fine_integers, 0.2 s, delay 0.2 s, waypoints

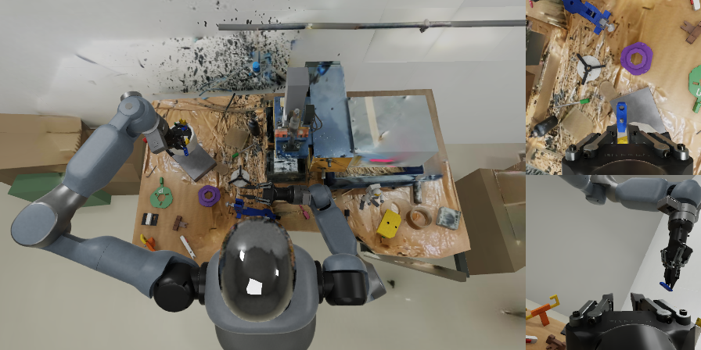R 320 73 241, 3 99 17, 90 -10 43, 24. L 473 282 308, 15 -16 -98, -35 91 -21, 13. Camera -16 -15 1283, 36 1 -93, -1 -100 -1
31985,7254,24122,-8880,-13747,-16504,2436,47269,28155,30787,-5632,29572,-2852,1311

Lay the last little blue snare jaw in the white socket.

32007,7281,24091,-8904,-13729,-16574,2524,49170,29250,30482,-5278,29496,-2268,0
